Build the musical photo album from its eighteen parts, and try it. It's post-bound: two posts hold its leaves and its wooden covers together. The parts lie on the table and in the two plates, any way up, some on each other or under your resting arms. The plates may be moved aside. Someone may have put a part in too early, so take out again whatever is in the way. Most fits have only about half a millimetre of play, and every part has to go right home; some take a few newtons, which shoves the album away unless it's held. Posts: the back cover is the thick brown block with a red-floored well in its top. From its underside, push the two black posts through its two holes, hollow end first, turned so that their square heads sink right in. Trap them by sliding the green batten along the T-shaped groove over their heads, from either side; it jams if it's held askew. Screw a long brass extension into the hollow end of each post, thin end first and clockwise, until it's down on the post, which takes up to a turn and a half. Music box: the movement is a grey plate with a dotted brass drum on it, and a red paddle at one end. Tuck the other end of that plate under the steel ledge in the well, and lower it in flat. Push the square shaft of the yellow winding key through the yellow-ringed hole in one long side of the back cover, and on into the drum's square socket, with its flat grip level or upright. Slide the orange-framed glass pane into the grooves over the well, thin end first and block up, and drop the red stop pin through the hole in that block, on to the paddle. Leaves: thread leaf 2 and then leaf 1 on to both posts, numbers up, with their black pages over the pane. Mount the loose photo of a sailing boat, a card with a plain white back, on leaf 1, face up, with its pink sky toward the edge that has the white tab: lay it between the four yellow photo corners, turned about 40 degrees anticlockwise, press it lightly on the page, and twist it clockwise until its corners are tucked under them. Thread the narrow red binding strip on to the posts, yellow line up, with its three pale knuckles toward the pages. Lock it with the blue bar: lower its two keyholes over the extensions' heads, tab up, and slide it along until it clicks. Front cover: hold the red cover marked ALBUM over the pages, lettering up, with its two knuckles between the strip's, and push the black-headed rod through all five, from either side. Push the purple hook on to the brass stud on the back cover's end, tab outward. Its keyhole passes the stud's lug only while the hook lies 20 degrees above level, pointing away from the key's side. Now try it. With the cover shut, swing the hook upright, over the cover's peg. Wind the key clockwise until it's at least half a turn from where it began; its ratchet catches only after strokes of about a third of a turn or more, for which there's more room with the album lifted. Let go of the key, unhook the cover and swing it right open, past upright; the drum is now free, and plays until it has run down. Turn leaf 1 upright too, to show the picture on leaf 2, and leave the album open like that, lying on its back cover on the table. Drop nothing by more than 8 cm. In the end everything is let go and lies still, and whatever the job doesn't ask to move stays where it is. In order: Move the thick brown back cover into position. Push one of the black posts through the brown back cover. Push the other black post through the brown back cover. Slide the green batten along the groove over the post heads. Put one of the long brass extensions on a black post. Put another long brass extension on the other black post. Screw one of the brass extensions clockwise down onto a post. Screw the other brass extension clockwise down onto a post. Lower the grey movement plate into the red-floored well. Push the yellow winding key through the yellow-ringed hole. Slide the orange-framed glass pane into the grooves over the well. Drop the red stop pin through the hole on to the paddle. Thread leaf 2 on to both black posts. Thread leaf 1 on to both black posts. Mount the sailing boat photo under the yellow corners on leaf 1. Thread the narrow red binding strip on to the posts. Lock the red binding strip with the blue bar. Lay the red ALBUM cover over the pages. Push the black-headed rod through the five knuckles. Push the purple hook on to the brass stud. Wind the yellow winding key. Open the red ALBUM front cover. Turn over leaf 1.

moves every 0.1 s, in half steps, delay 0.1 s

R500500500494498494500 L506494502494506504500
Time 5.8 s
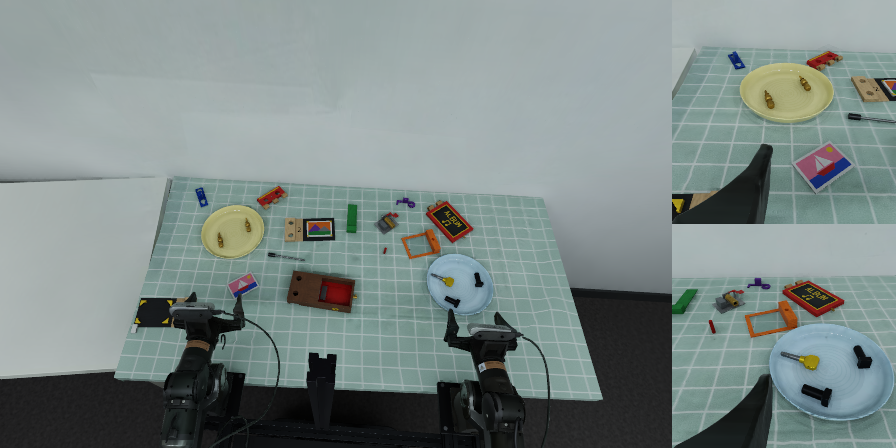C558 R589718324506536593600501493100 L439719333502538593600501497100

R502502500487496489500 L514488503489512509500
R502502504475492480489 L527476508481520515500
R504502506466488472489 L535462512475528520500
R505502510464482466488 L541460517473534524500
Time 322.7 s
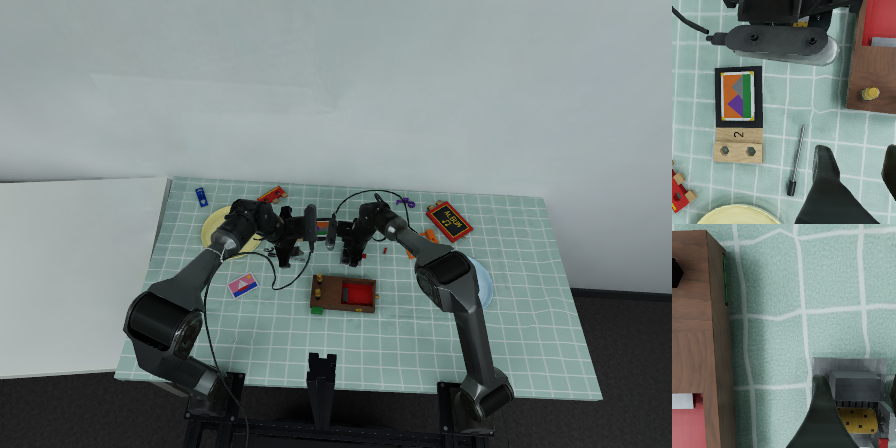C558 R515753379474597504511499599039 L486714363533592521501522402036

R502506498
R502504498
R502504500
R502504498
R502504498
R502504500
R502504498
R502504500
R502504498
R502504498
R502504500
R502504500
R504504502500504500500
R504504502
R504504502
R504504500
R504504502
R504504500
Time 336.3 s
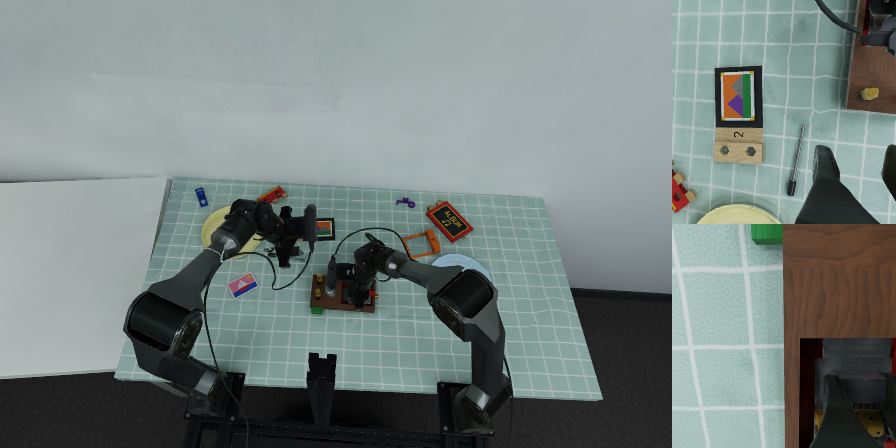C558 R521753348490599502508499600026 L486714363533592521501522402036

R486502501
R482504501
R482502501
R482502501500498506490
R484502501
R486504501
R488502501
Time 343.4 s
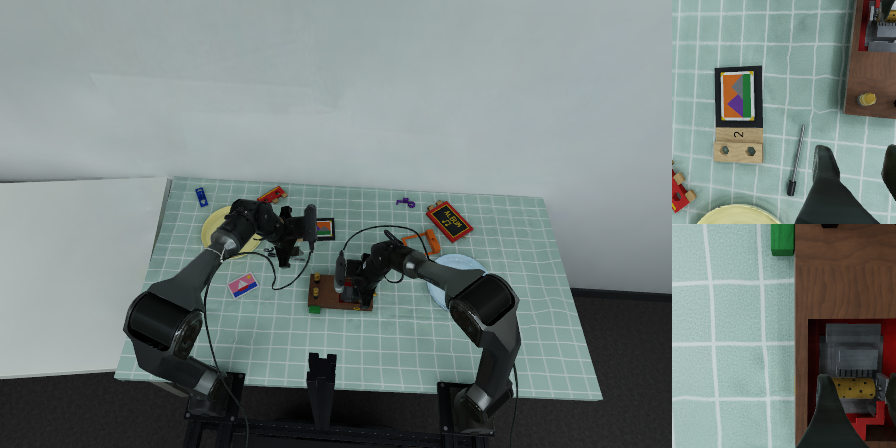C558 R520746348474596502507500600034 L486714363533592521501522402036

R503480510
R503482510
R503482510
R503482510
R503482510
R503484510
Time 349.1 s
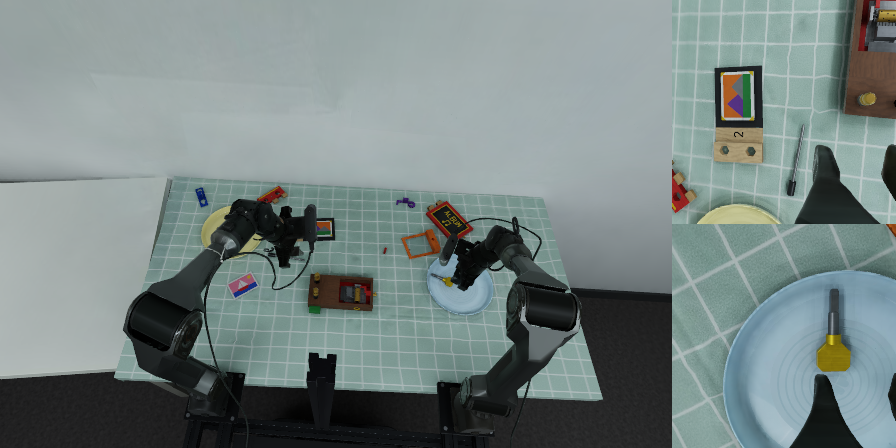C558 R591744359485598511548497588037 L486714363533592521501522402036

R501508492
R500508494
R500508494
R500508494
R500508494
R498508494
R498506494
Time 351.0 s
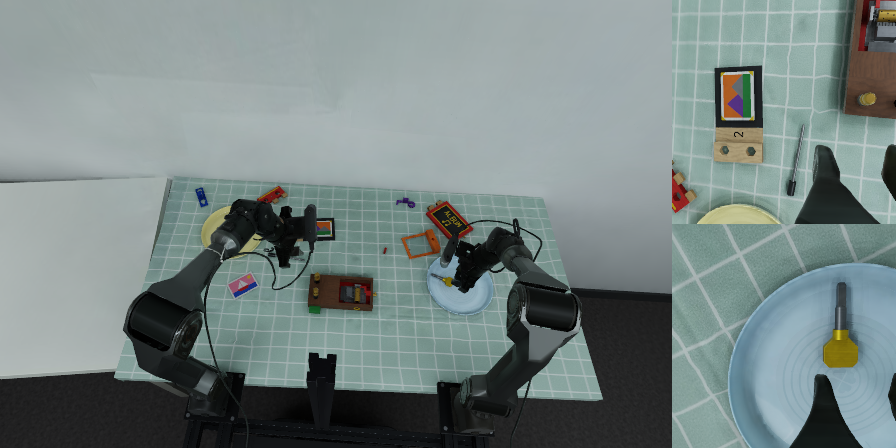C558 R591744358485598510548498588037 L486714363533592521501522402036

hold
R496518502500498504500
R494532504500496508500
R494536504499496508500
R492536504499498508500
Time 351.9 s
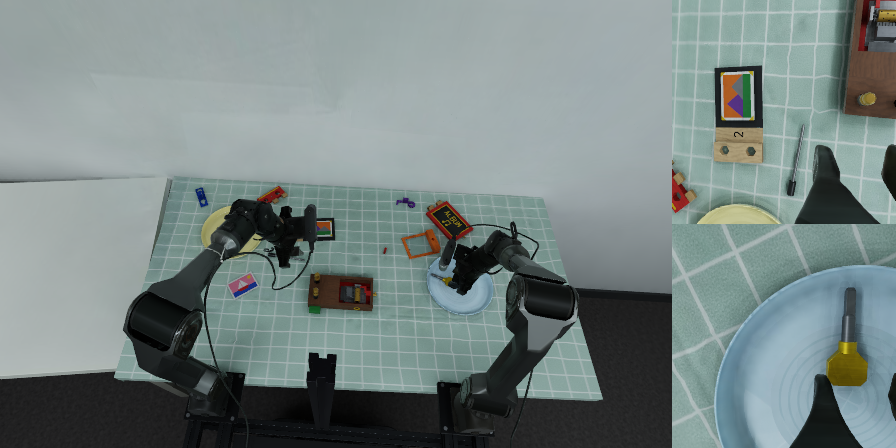C558 R590751359481598510545500589037 L486714363533592521501522402036

R492522500
R492520500
R492518500
R492516500
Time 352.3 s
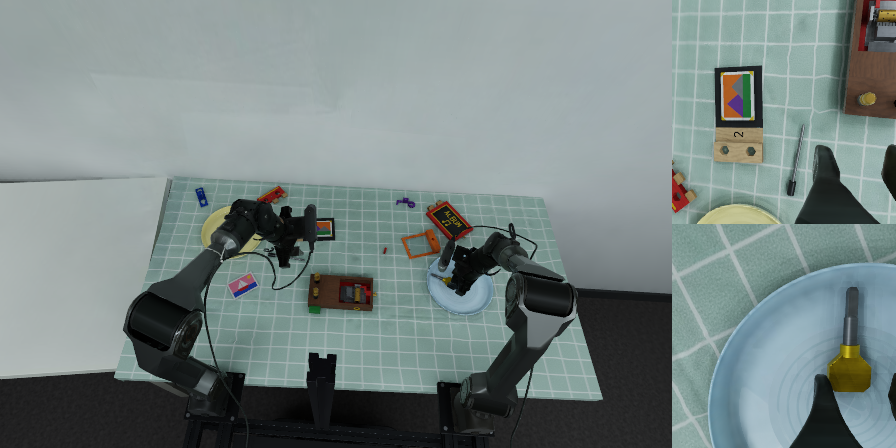C558 R590752359481598510545500589037 L486714363533592521501522402036

R492516499
R492514499
R492512499
R492510499
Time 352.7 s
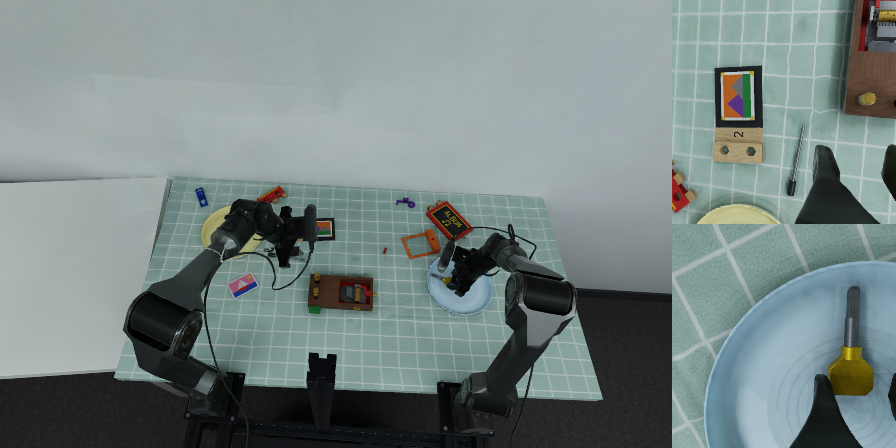C558 R590753359481598510546500589037 L486714363533592521501522402036

R492510499
R494508498
R494506500
R494504500
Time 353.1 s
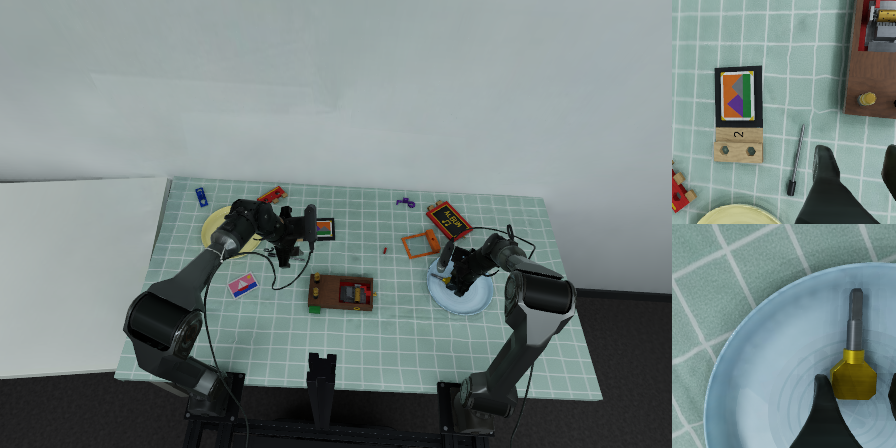C558 R590754359480598510546500589037 L486714363533592521501522402036

R494504498
R496504498
R496504500
R496504500
R496504500
R496504498
R496504498
R496504500
R496504500
R496504500
R498502500
hold
R498502500500500502476
R498502500500500502476
R498502500500500502488
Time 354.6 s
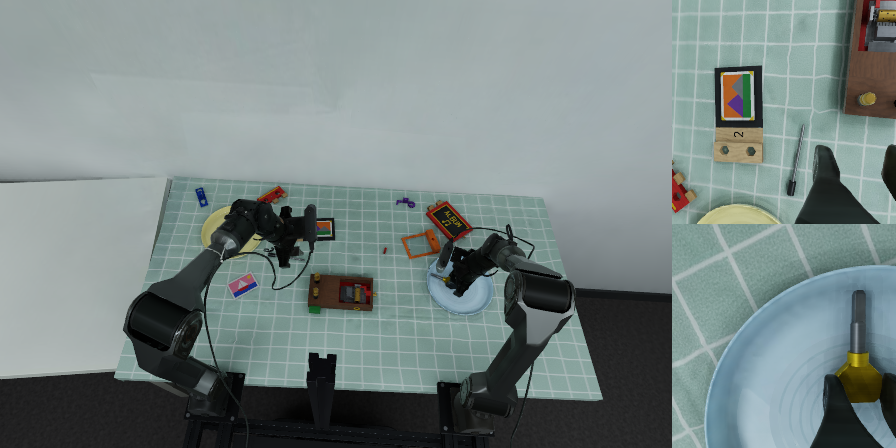C558 R589754359480597510546501589025 L486714363533592521501522402036

R498502498500500500489
R498502498500500500489
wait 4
R500478498
R498454498
R474438500496510498490
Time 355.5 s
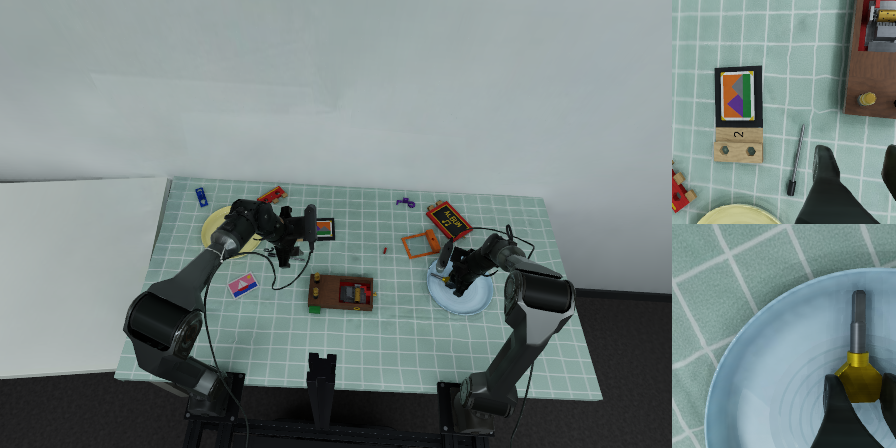C558 R589754360479597510546500589025 L486714363533592521501522402036

R452432503494518496490
R448444503494520494490
R442454500494524494490
R434458498494528492490
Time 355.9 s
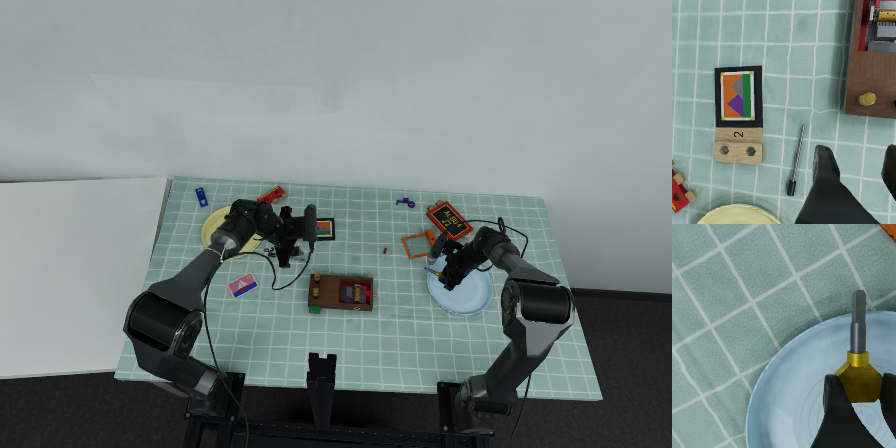C558 R582746359481598509554502584025 L486714363533592521501522402036

R428458497494532492490
R423458493495534490490
R423462487497536490490
R433466486500534492490
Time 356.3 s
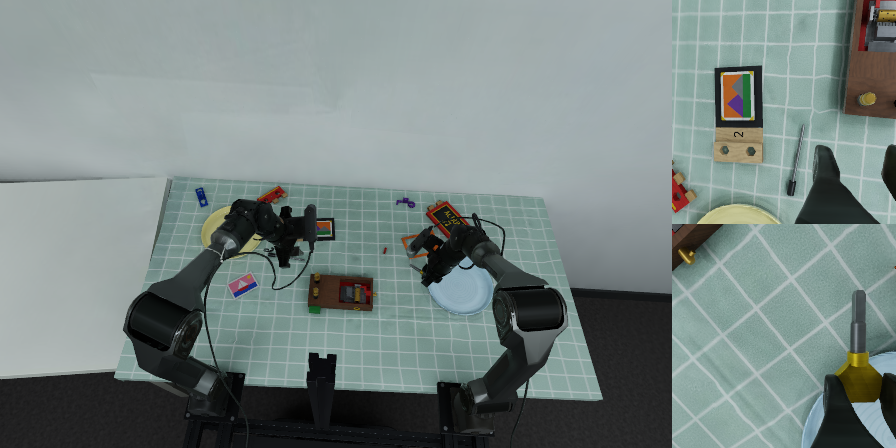C558 R569742358487599507567503574025 L486714363533592521501522402036

R433470482501536492490
R431472478503538492490
R441474480503536492490
R440478476506536494490
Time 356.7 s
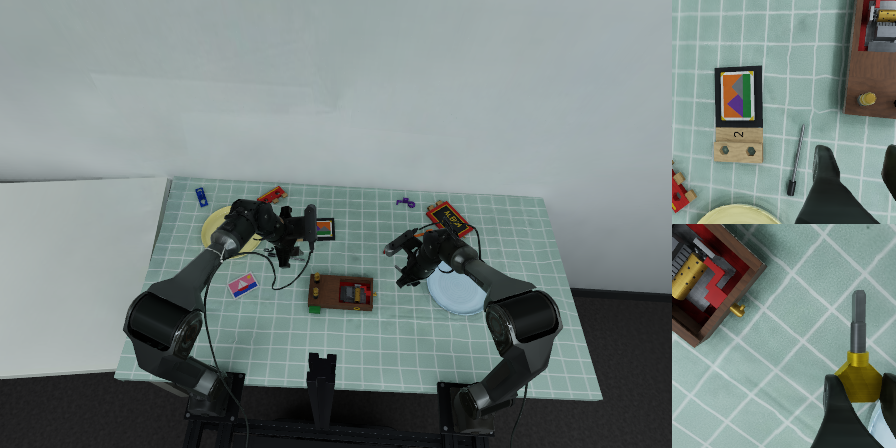C558 R557739354493599508580501560025 L486714363533592521501522402036

R438482470508538494490
R446484473508534496490
R446492465508536496490
R445496459510536497490
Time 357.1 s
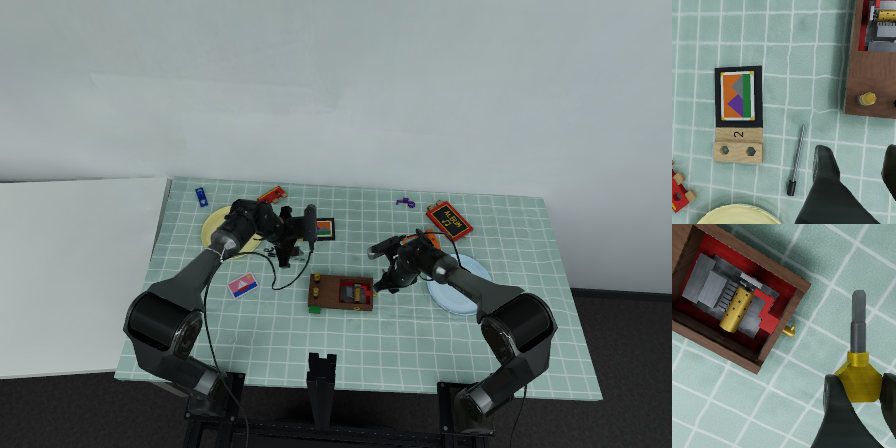C558 R546738348498599511590497543025 L486714363533592521501522402036

R450496463510534497490
R447500461512534501490
R445504459514534503490
R447506457514534503490
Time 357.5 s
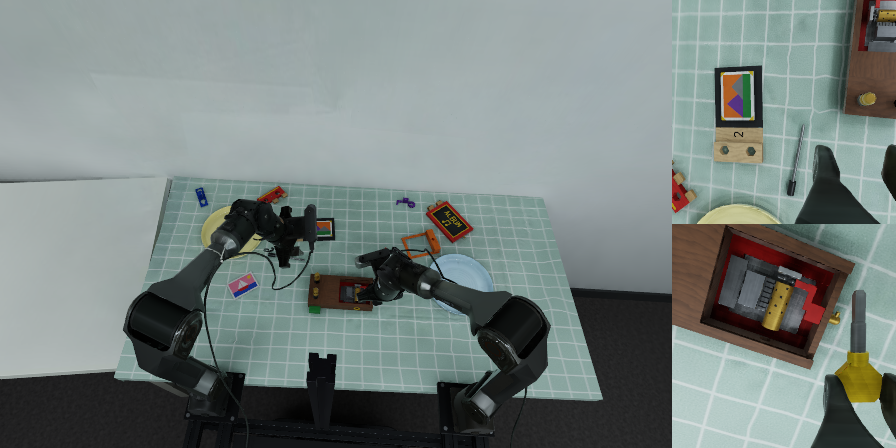C558 R538740340502599514596494526025 L486714363533592521501522402036

R451510453514534505490 L506504504496496498500
R453516449514532505490 L514508505492492497500
R452524443514532505490 L521510509488488497500
R468516464510522503490 L518508507490490497500
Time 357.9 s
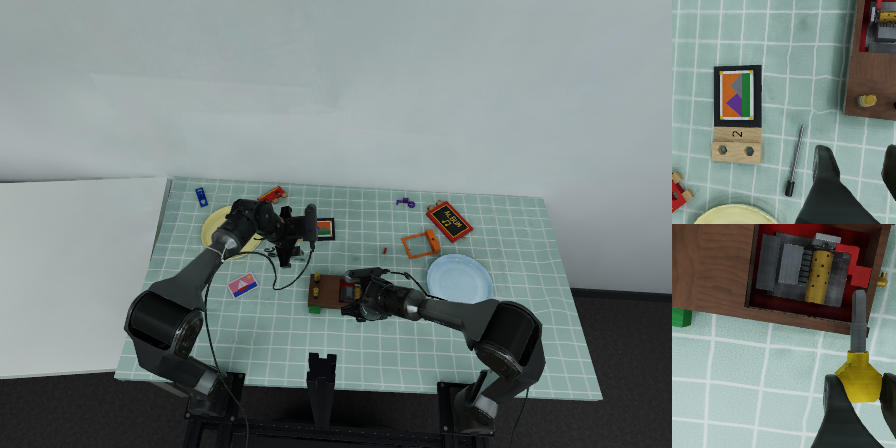C558 R529742330503598520600495508025 L487714364533592520503520402036

R472520464510522505490 L533516510482482493493
R473526458510522507490 L547524515475472492493
R478534467508518505490 L561534516467464490491
R485538485506512504490 L565538516465460490495
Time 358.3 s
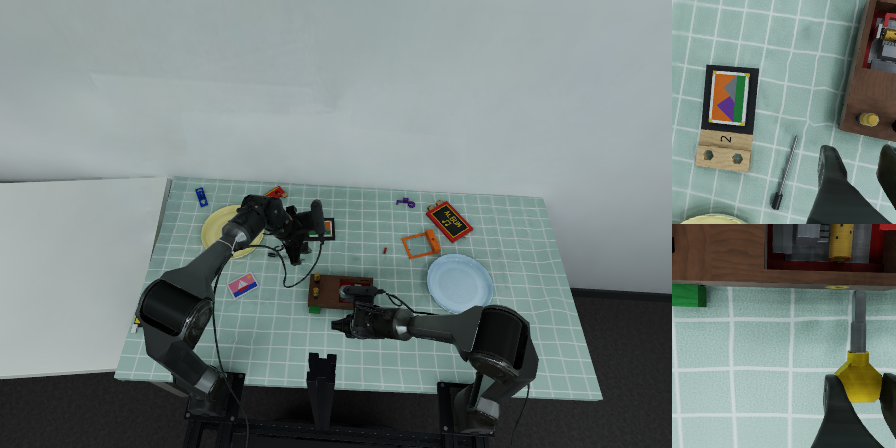C558 R525747321504597524600498495025 L491717366533593515515511402028

R492530504506506502490 L567540512463460492493
R497524510 L567542510463460492495
R499516512 L566544506464460494493
R499510510 L566546504464460496495
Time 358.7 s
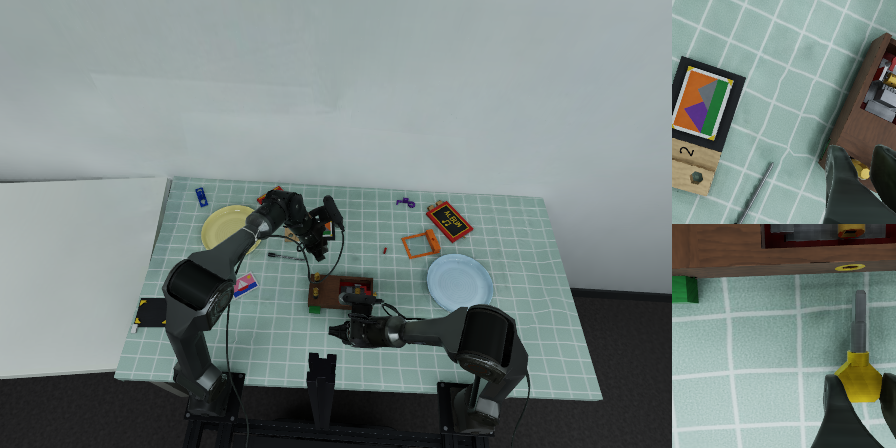C558 R523752320503597525599499490025 L503726368533594504539490408018

R499506510 L566550502464460498493
R499504510 L566552500464460500495
R500502508 L564554494464460500494
R500500508 L564556492464460502500
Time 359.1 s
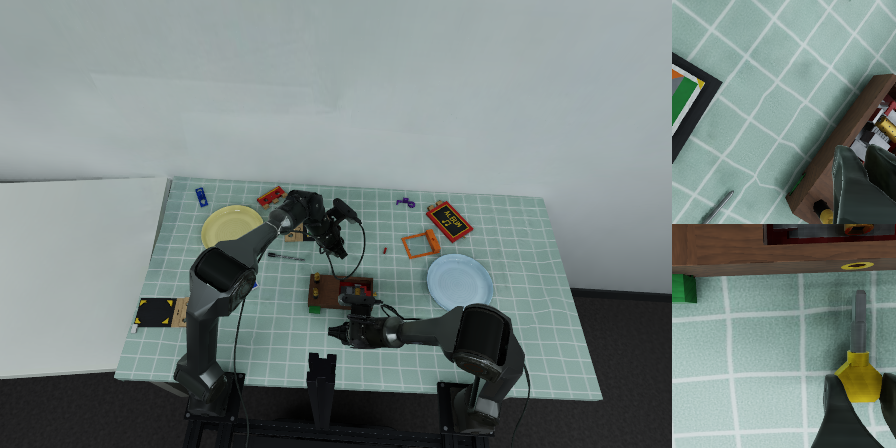C558 R523753321503597526600499490025 L511733368533594495556476420011

R500500508 L561556488464460504500
R500498508 L559556486464462504500
R500498508 L543538487474474504500
R500498508 L533536488482480503494
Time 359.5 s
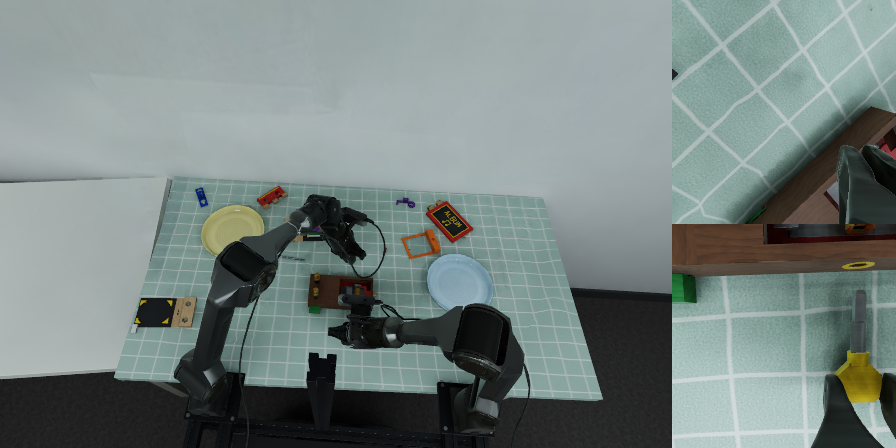C558 R523754321503597526600499490025 L520743367532594485572466440006

R500498508 L527536488486484501494
R500498508 L525536490488486501500
R500498508 L520534493492490500500
R500498506 L514530497498494498500
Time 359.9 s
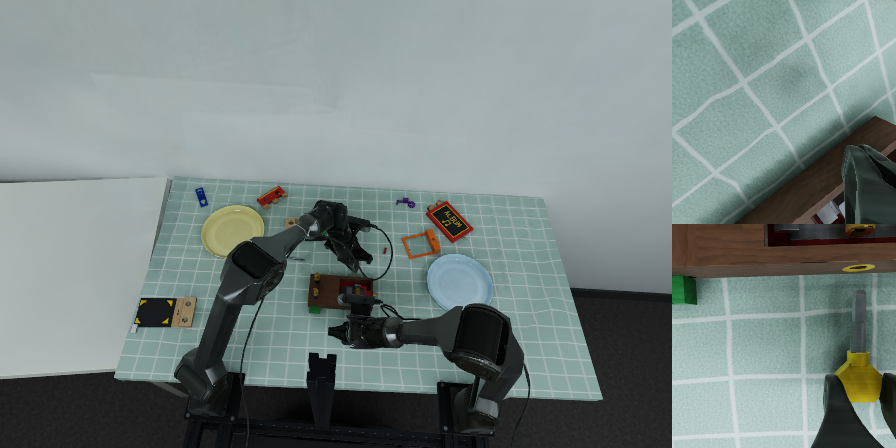C558 R523754321503596526600499491025 L523749364531593480578463449000

R500498504 L512524499
L508522498
L506522494
L503524492
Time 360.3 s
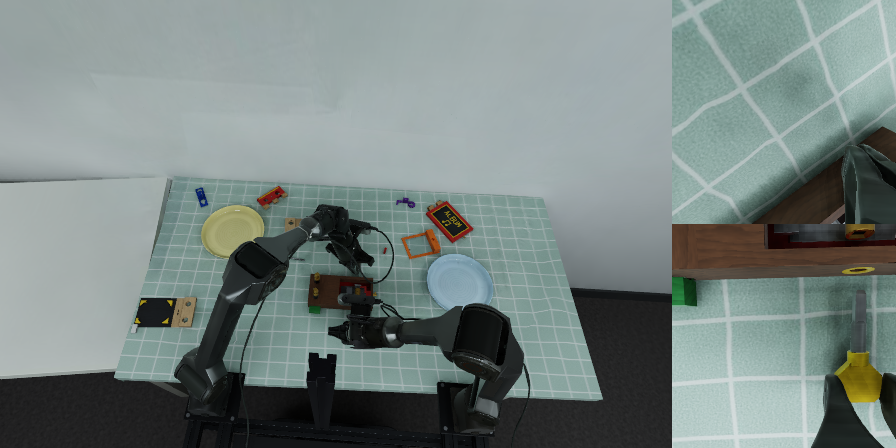C558 R523754321503596527600499491025 L524752364532593481579463451000

L504520494
L505516492
L505512490
L505510490
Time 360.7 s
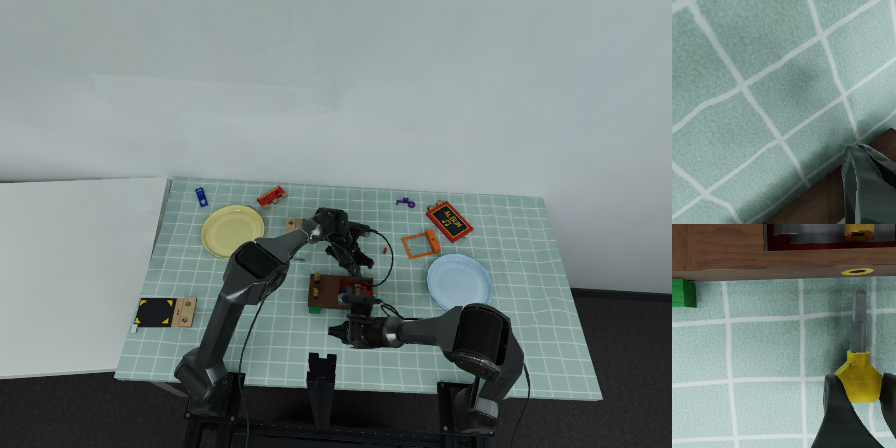C558 R523754321503596527600499491025 L524754363532593481579463451000

L503508492
L504504494
L504502498
L506500498
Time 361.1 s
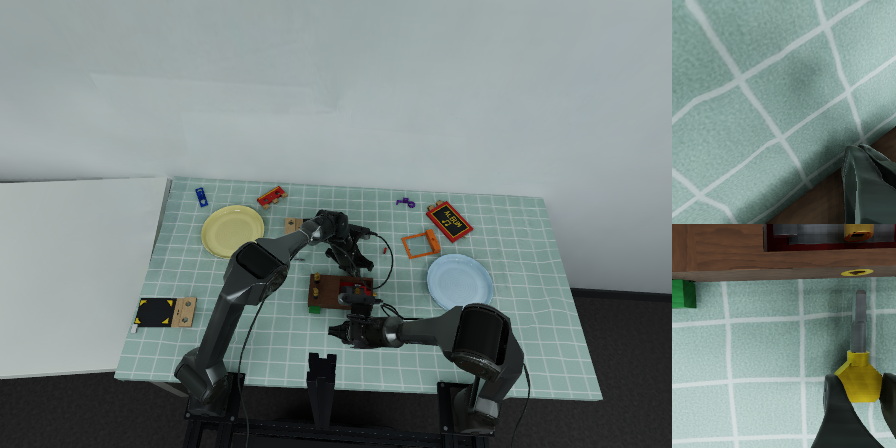C558 R523754321503596527600499491025 L524755362531593480579463451000

L506500496
L506500496
L506500498
L506500498
L506500496
L506500498
L506500498
L504500496
L504500496
L506500498
R498498504498498500490 L506498496
R499496510496498498490 L504498496
R499498512 L504498496
R500500508 L504498496
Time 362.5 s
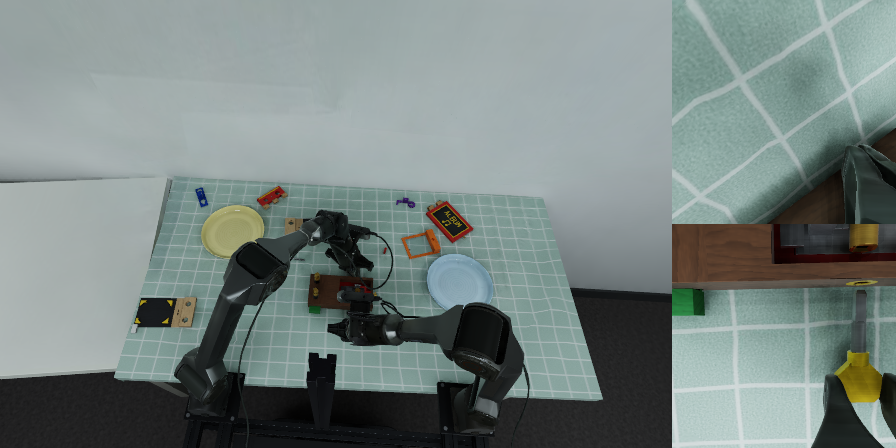C558 R522753323502596527600500492025 L524755362531593480579463451000

R506504506 L506500496
R508504505 L506498496
R509502511 L504498496
R509502515 L504500496
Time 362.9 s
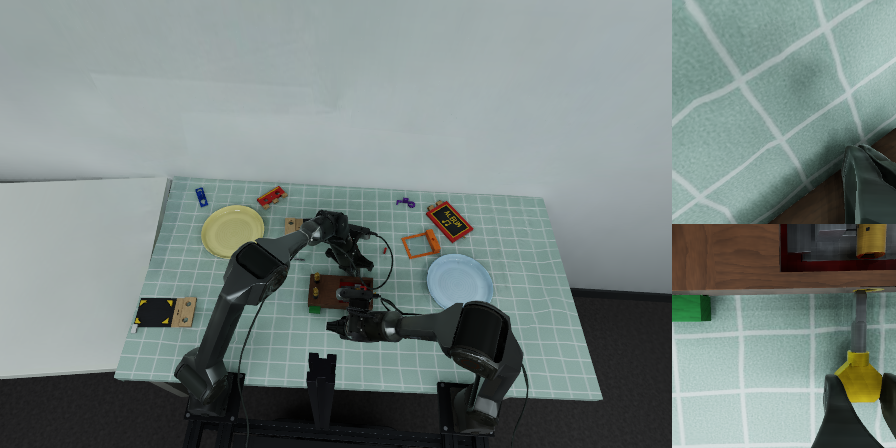C558 R522753324502597526600500492025 L524755362532593481579463451000

R507502516 L504500496
R507502516 L504500494
R507500514 L501500492
R507500516 L501502490
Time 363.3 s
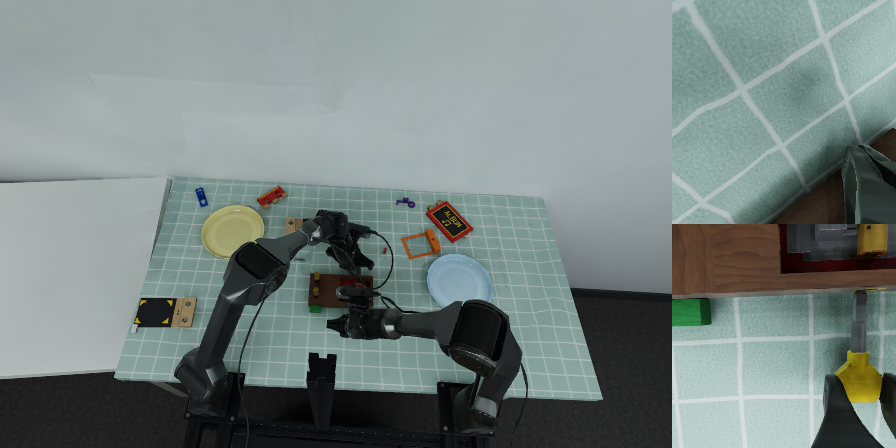C558 R522753325502597525600500492025 L524755363533593483579463451000

R507500514 L501502490
R507500512 L501502488
R505500512 L501502488
R505500510 L501502486
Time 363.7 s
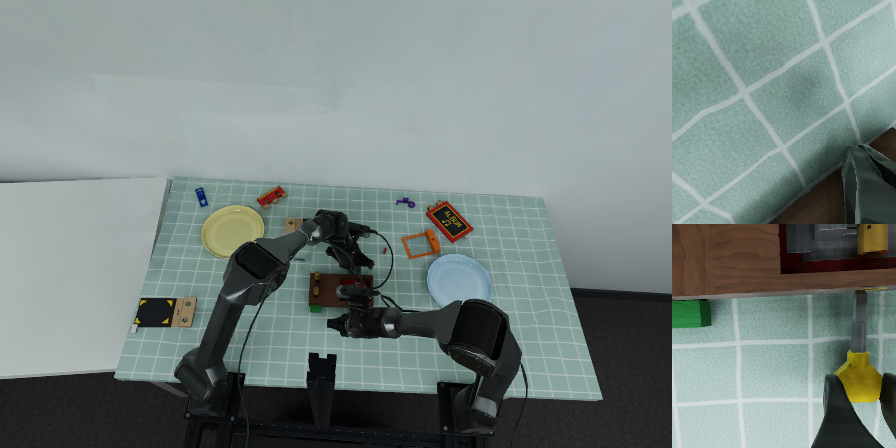C558 R522753326503597525600499492025 L524755364533593483579463451000

R505500510 L501502486
R505500510 L501502488
R505500510 L501502486
R505500510 L501502486
R505500510 L501502486
R504498508 L501502484494504500500
R504498506 L501504482494504500500
R502498504 L501504482494504502500
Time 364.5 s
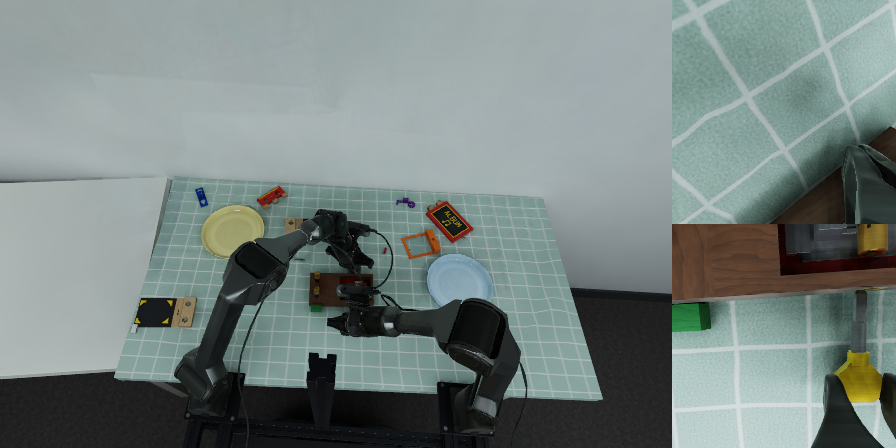C558 R523753326503597525600499492025 L524754364533593484579463451000

R502498504 L501504482494504502500
R502498504 L501504482494504502500
R502498504 L501504482494504502500
R502498504 L501504482494504502500
R502498504 L501504482494504502500
R502498504 L501504482494504502500
R502498504 L501504484494504500500
R502498504 L501504484494502500500
R502498504 L501504484494502502500
R502498504 L501504484494502502500
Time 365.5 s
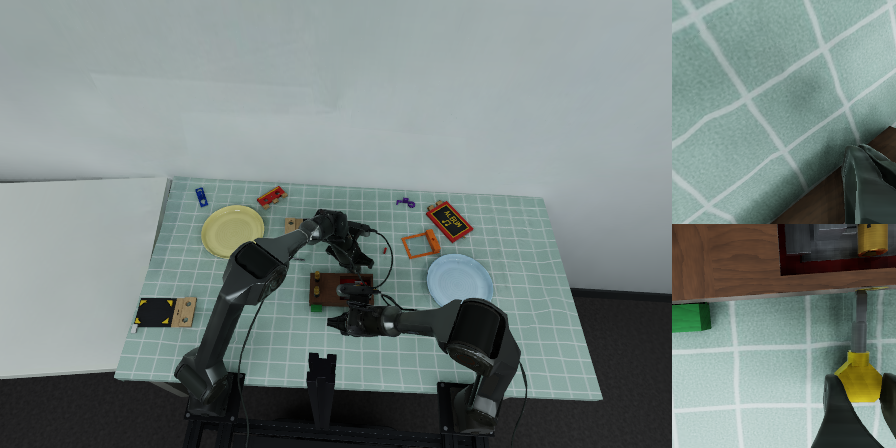C558 R523753326503597524600499492025 L524754364534593484579463451000

R502498504 L501504484494502502500
R502498504 L501504484494502502500
R502498502 L501504484494502502500
L501504484494502502500
L501504484494502502500
L499504486
L499504486
L499506486
L499506486
L499506486
L499506486
L499506486
L499506486
L499504486
L499504486
L499506486
L499506486
L499506486
L499506486
L499504486
L499506486
L499506486
L499504486
L499504486
L499506486
L499504486
L499506486
L499506486
L499506486
L499506486
L499504486
L499504486
L499506486
L499506486
L499506486
L499506486
L499506486
R500498496 L499504490
R499498490 L500502492498502500500
R503498490500496500490 L500502494
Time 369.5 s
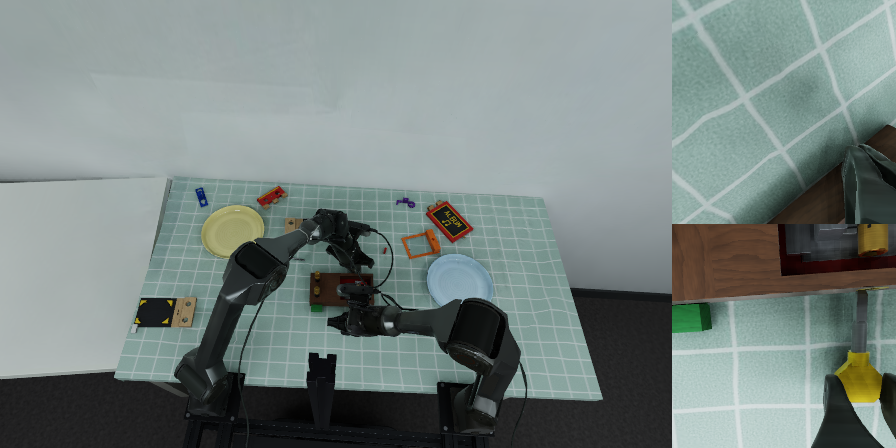C558 R523753326504597524600498492025 L525754364533593484579463451000

R507496488500494500490 L500502498
R509496487498492500490 L500500498500500500500
R507496490498490502490 L500500500
R501498488498490502490 L499502508
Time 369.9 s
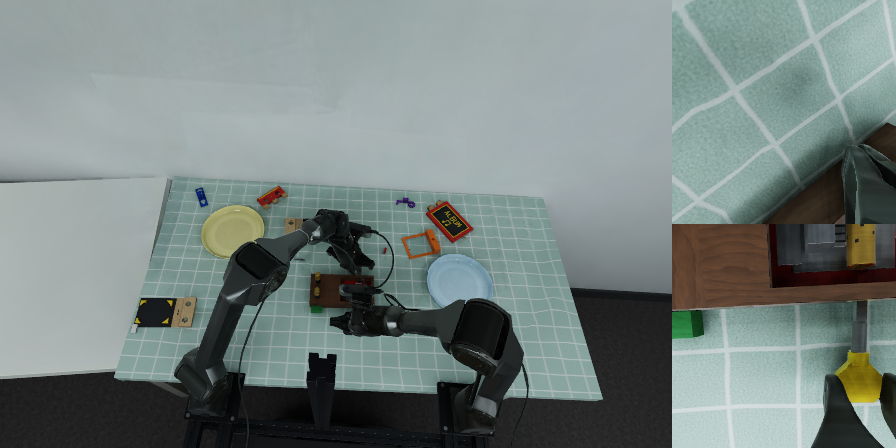C558 R525753327504597525600498493025 L525754361532593480578462450000

R497498484498492502490 L495502522506494498500
R493498484498494504490 L494502528508492498500
R493498482498494504490 L494502528508492498500
R493500482498494504490 L494502528508492498500
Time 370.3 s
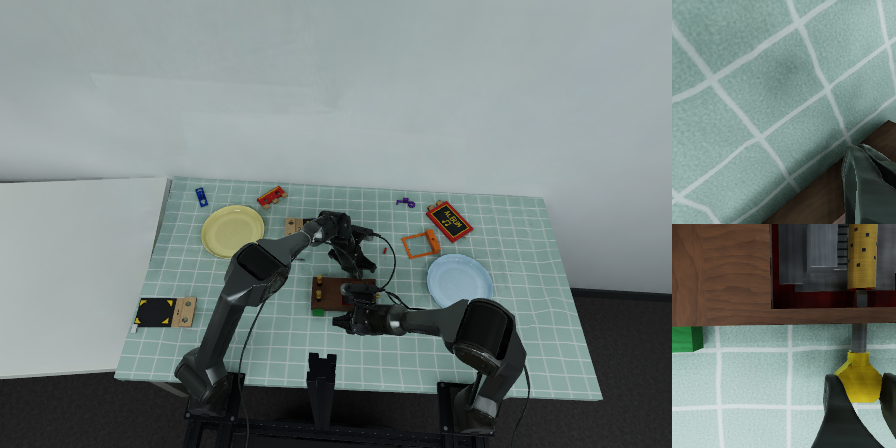C558 R526753327504597525600497495025 L526754360532592479577462449000

R491500483498496504490 L494502530508492498500
R491500485 L494502530508492498500
R491500485 L494502530508492498500
R491500485 L494502530508492498500
R491500485 L494502530508492498500
R491500485 L494500528508494498500
R491500485 L494500528508494498500
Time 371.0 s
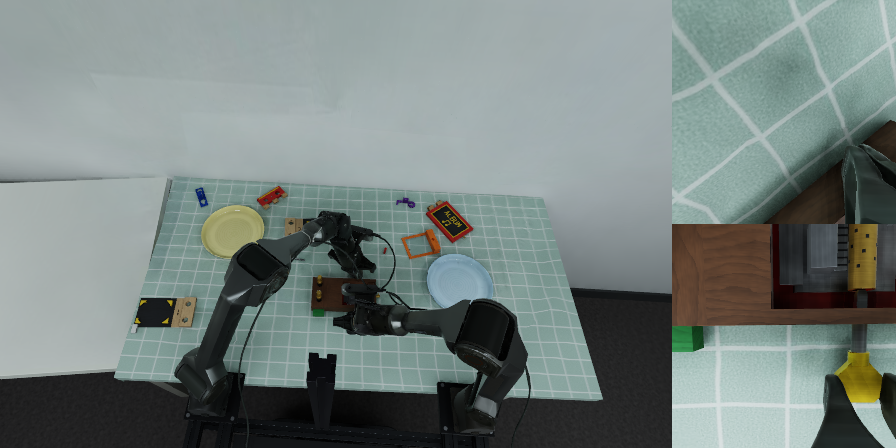C558 R526752327503597525600498496025 L525754360532592479578462450000

R493502486 L495498522506496498500
R495502488 L497498522506496498500
R495502488 L499496522508496498500
R495502488 L499496522508496498500
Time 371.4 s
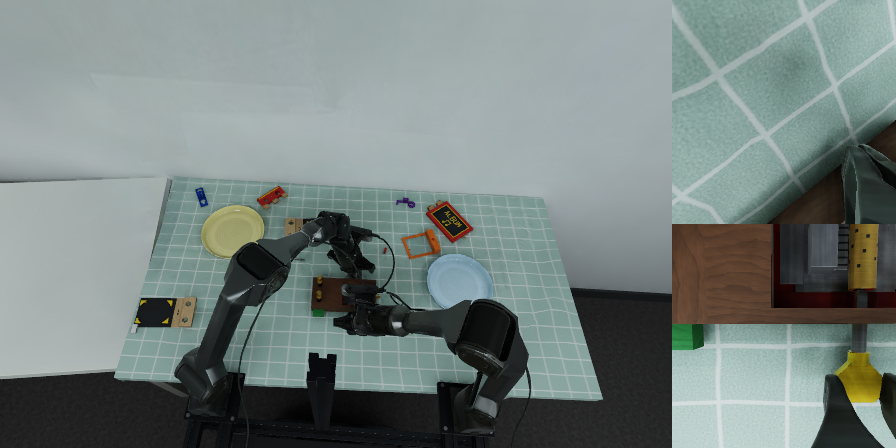C558 R526752327503597525600498496025 L525755360532592479578462450000

R493500490 L499496524508496498500
R493500490 L499494524508496498500
R495500490 L499494524508496498500
R493500490 L499494524508496498500
R493502490 L499494524508496498500
R493502490 L499494524508496498500
R493502490 L501494522506496498500
R495502490 L499494520506496498500
R495502490 L501494520506498498500
R496500492 L501494520506498498500
R496500492 L501494518506498498500
R496502492 L501494518506498498500
R496502492 L501494518506498498500
R496502492 L501494518506496498500
R496500492 L501494518506496498500
R496500492 L501494520506498498500
R496500494 L501494518506498498500
R498500494 L501494518506498498500
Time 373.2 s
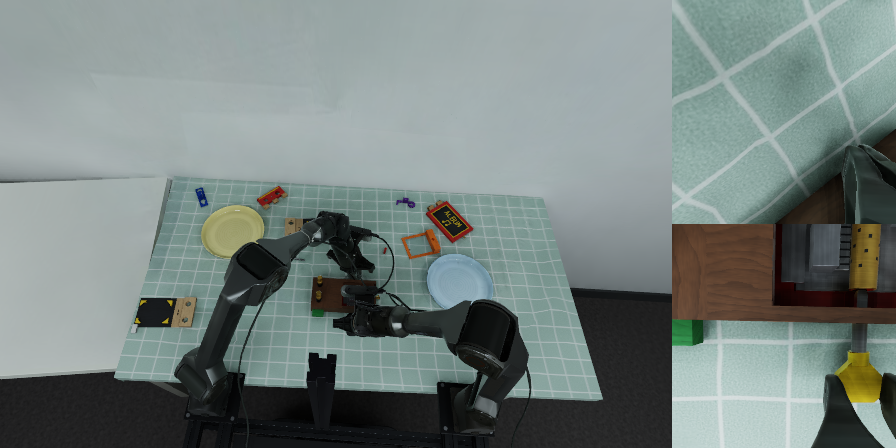C558 R526752326502597525600499497025 L525755360532592479578462450000

R498500494 L501494518506498498500
R498500494 L501492518506498498500
R498500494 L501492518506496498500
R498500496 L501494518506496498500
R498500496 L501494518506498498500
L501492518506498498500
L501492518506498498500
L501494518506498498500
R500502498 L501494518506498498500
L501492518506498498500
L501494518506496498500
L501492518506496498500
L501492518506498498500
L501494518506498498500
L501494518506498498500
L501494518506498498500
L501492518506498498500
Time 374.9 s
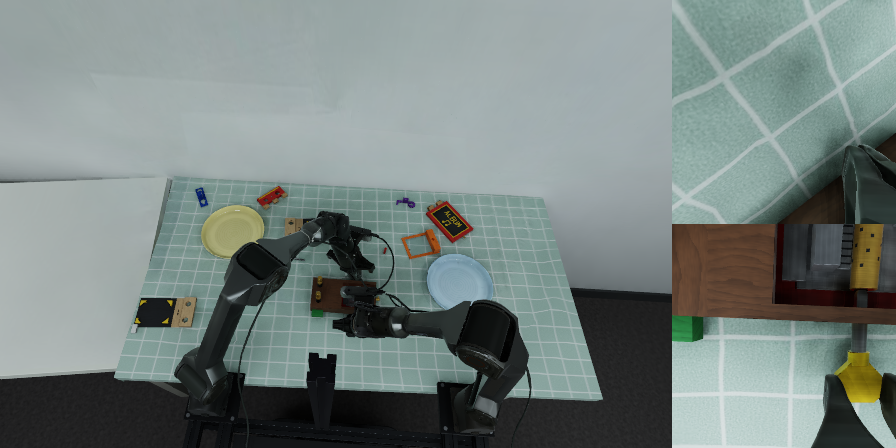C558 R525752325502597524600499497025 L525755360532592479578462451000

L501492518506498498500
L501492518506496498500
L501494518506498498500
L501494518506498498500
L501492518506498498500
L501494518506498498500
L501494518506498498500
L501492518506498498500
R500500500500498498490 L501492518506496498500
L501492518506496498500
L501494518506498498500
L501494518506498498500
L501492518506498498500
L501492518506498498500
L501494518506498498500
L501494518506498498500
L501492518506498498500
L501492518506496498500
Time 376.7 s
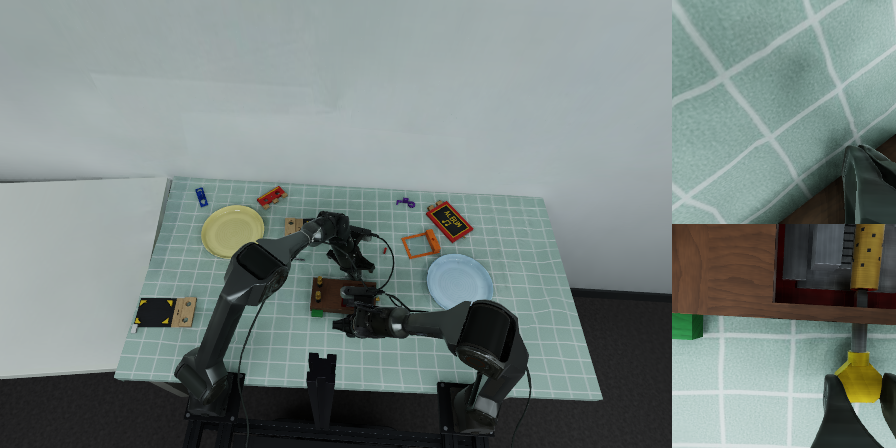C558 R525753325502597524600499498025 L525755360532592479578462451000

L501494518506496498500
L501494518506498498500
L501492518506498498500
L501492518506498498500
L501492518506498498500
L501494518506498498500
R496500500500506500490 L501494516
R496500498500510500490 L501496512
R496500498500510502490 L501496510504498500500
R496500498500510502490 L500496508502498500500
R498500498500508500490 L500496508
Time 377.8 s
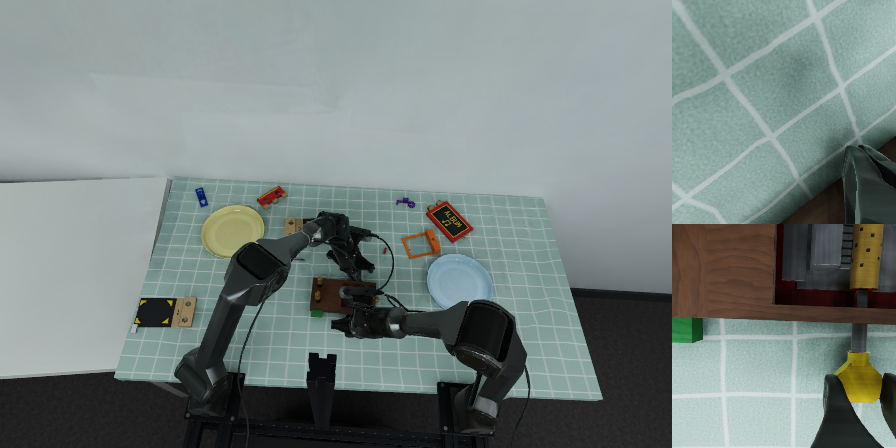C558 R525753325503597524600498494025 L525755360532593479578462451000

R498500498502508500490 L500496508502500498500
R500500500502506500490 L502496508
L500496506
L500496508
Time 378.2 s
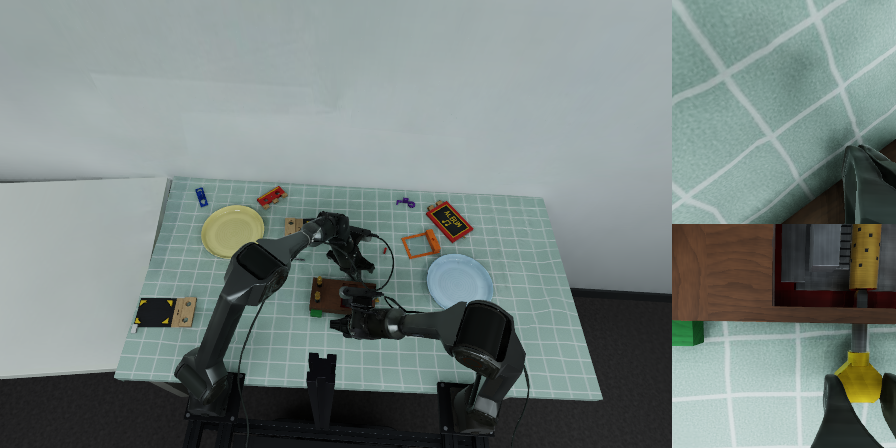C558 R524753325503597524600499491025 L524755360532593479578462451000

L500496508
L502496508
L502496508
L502496508
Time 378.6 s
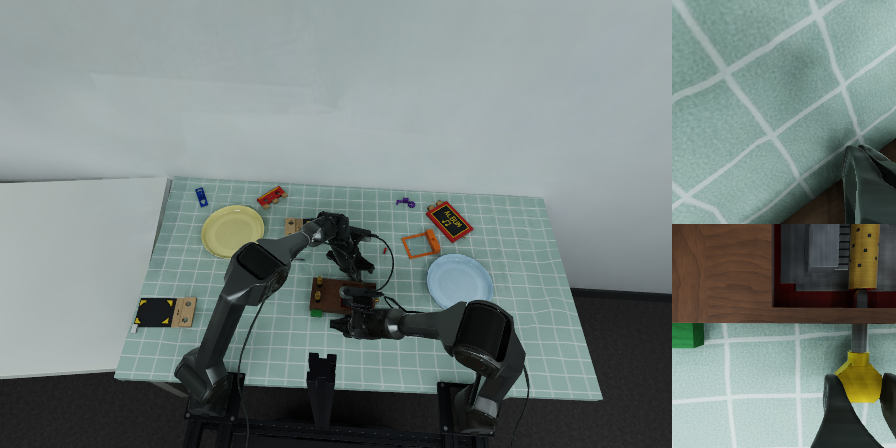C558 R524753325504597525600499491025 L524755360532593479578462451000

L502496508
L502496508
L502496508
L500496506
L500496506
L500496504
L500496504
L500496504
L500496504
L500496504
L502496504
L502496504
